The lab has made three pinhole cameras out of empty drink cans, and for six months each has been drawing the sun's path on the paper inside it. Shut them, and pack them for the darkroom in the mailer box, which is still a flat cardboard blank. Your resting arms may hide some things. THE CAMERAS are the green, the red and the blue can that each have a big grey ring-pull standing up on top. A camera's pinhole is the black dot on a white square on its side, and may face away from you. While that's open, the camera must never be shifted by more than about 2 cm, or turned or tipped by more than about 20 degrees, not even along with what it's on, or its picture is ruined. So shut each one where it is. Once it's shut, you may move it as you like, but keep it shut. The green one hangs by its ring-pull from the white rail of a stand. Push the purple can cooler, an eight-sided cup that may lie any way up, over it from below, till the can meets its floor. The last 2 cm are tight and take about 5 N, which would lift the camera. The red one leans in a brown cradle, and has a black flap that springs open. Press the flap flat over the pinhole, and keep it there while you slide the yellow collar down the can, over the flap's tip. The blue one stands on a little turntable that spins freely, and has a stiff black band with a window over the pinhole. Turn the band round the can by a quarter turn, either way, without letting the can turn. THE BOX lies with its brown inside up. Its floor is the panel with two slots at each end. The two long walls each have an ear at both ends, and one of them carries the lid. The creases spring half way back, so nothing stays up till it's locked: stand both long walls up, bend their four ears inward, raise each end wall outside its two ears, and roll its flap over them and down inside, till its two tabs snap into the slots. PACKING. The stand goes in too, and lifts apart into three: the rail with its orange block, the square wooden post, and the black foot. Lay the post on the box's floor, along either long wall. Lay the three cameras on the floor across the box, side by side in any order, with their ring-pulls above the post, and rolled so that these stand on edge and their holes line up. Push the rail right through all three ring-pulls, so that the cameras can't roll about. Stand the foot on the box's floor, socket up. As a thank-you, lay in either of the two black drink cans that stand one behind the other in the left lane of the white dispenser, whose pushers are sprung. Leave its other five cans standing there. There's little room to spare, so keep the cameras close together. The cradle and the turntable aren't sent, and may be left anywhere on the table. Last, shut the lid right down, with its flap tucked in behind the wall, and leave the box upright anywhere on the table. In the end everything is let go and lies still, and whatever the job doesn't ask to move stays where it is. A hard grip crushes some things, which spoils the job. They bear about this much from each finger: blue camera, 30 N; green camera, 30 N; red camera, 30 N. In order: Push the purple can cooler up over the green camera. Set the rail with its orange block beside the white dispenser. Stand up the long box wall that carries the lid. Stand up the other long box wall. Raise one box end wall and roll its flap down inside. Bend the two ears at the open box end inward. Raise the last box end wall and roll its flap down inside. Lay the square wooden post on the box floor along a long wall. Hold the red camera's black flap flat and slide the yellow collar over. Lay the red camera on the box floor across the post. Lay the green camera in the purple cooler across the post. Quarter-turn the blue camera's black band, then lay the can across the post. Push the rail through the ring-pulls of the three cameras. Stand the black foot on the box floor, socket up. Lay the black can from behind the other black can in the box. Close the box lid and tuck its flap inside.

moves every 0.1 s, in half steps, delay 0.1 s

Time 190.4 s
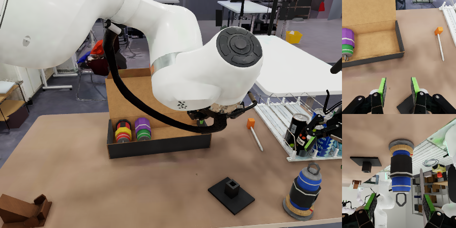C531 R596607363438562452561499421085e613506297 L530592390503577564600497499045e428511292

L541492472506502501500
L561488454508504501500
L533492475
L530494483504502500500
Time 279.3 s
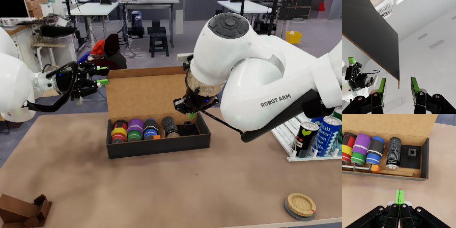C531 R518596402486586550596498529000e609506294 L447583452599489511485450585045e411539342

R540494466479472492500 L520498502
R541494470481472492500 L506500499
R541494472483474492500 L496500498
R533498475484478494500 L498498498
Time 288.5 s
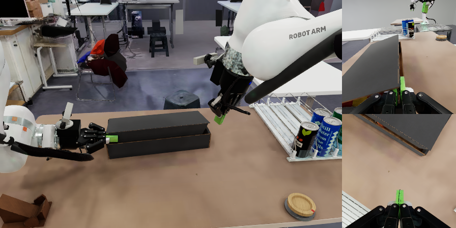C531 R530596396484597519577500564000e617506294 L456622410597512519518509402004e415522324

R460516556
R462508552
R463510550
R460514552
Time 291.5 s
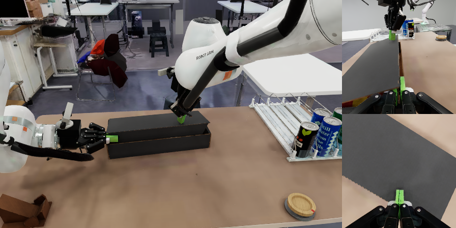C531 R509615425483597519577501564000e588515322 L456622410597512519518509402004e415522324

L500500502500500500511
L500500502500500500510
hold
hold
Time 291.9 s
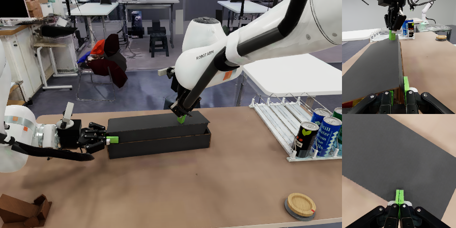C531 R509615425483597519577501564000e588515322 L457622410598512518517509402015e415522324

hold
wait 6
L478498496
L455494491
L443488486
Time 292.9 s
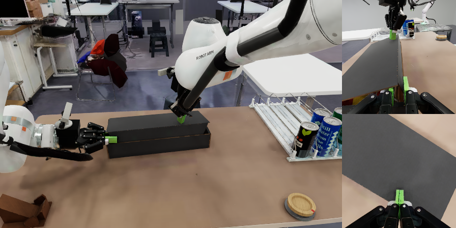C531 R509615425483597519577501564000e588515322 L450621409597512519518509402015e414522323

L451482485
R500506500 L463464488
R500510500 L463446488
R500512502 L465442488
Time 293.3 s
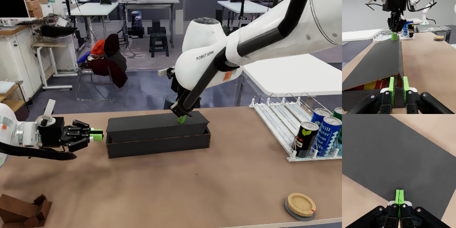C531 R509616424483597519577501564000e588515322 L441613408597512519518509402015e409519319

R500514502 L469448487
R500514502 L475456489
R500512502 L479456492
R500510502 L483464492
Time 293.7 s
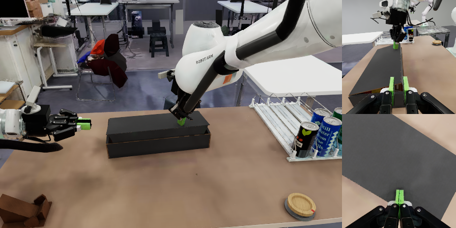C531 R509618425483597519577500564000e588516323 L436604407597512519518509402015e406516314

R498508502 L491480493
R498514502 L498494496
R498518502 L502498496
R500522500 L502500496
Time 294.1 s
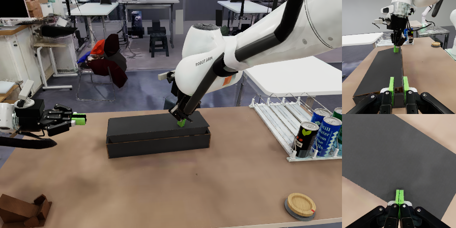C531 R509620425484597519577500564000e587516323 L434601406597512519518509402015e405515311

R498520502 L502500496
R498512502 L502500496
R498508502
R498506502
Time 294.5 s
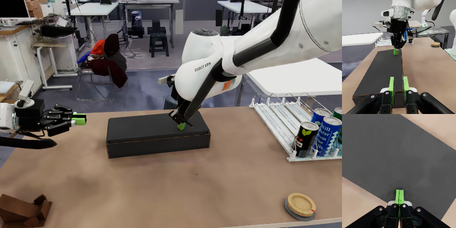C531 R509622425484597519577500564000e587517324 L434601406597512519518509402015e405515311

R498508502
R498510502
R500510500
R500508500
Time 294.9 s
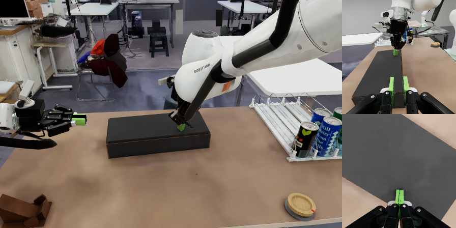C531 R509623425484597519577500564000e586517324 L434602406597512519518509402015e405515311

R500508500
R498508502
R498510502
R498510502
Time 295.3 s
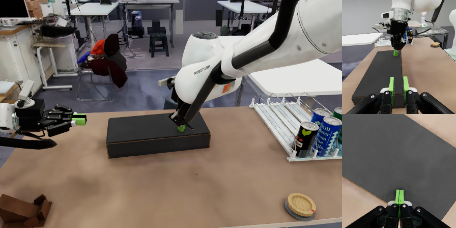C531 R509624425484597519577500564000e586517324 L434601406597512519518509402015e405515311

R498508502
R498508502
R498506502
R500506502
R500506502
R500506500
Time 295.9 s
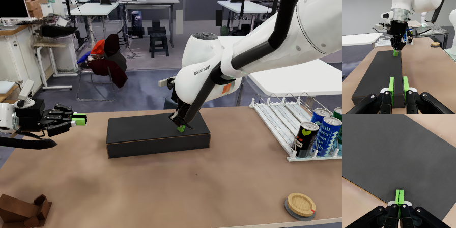C531 R509624425483597519577501564000e586517324 L434601406597512519518509402015e405515311

R500506500
R500506500
R500506502
R500506500
R500506500
R500506500
R500506500
R500476500500500500540 L500500500500500500540
R500446500500500500540 L500500500500500500540
R502420498500500498540 L500500500500500500540
R504448496498502498540 L500500500500500500540
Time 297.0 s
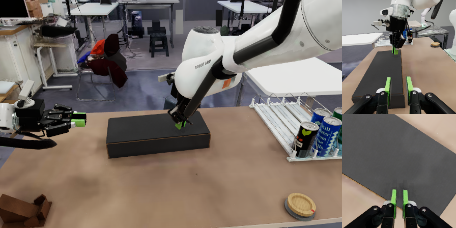C531 R509615425483597519576500565023e588516323 L434601406597512519518509402036e405515311

R519462494500502498540 L500500500500500500540
R529458489500500500540 L500500500500500500539
R533440487500500500540 L500500500500500500530
R547452477498500500532 L500500500500500500521
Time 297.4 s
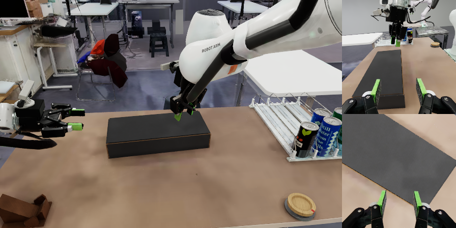C531 R514606423483597519577500564063e593512318 L434601406597512519518509402073e405515311

R555472477500500500522 L500500500500500500512
R565472472500500500512
R538476482
R536478482
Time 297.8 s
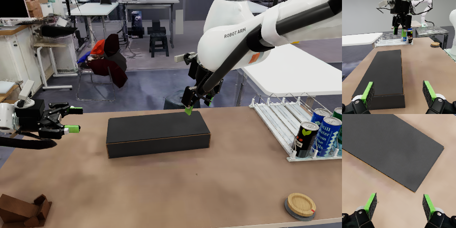C531 R524600418483597519577501564085e602508310 L434601406597512519518509402085e405515311

R548478481
R563468474
R544472478
R530486485
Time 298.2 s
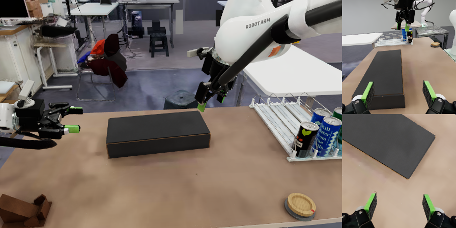C531 R534596415483597519577501564085e608507304 L434601406597512519518509402085e405515311

R527488489
R534482485
R528482485
R521490490
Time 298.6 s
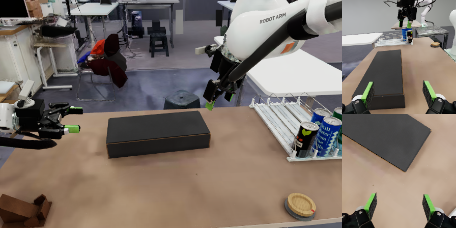C531 R538593412483597519577501564085e611506301 L434601406597512519518509402085e405515311

R517492494
R517490494
R517490492
R517490492
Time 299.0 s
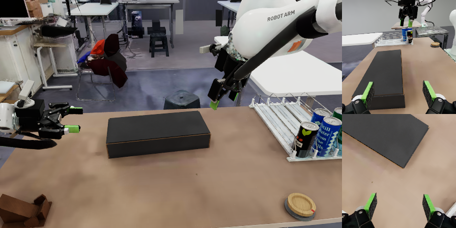C531 R541593412483597519577501564085e613506299 L434601406597512519518509402085e405515311

R517490492
R511492495
R506496497
R502498498
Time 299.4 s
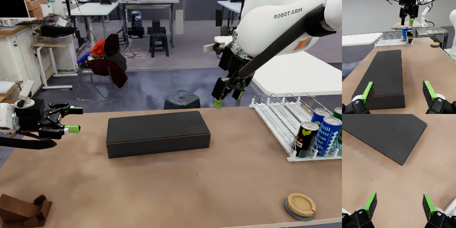C531 R543592411483597519577501564085e615506298 L434601406597512519518509402085e405515311

R502496498
R502496498
R502496498
R502496498
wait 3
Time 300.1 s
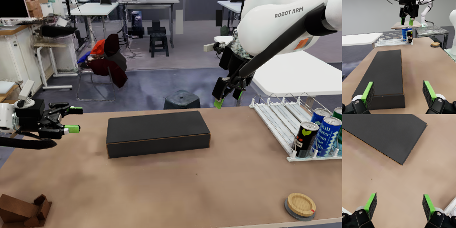C531 R543591411483597519577501564085e615506297 L434601406597512519518509402085e405515311

hold
hold
hold
hold
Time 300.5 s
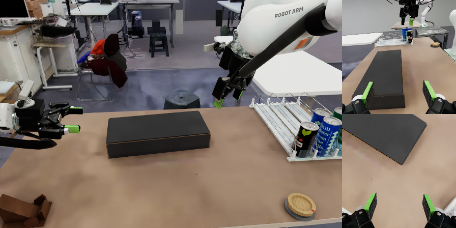C531 R543591411483597519577501564085e615506297 L434601406597512519518509402085e405515311

hold
hold
hold
hold
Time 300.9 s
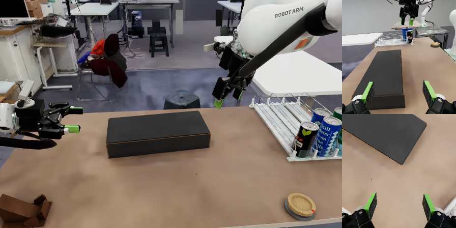C531 R543591411483597519577501564085e615506297 L434601406597512519518509402085e405515311

hold
hold
hold
hold
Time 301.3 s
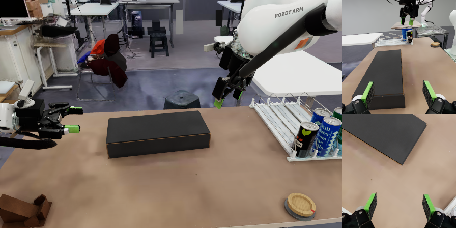C531 R543591411483597519577501564085e615506297 L434601406597512519518509402085e405515311

done
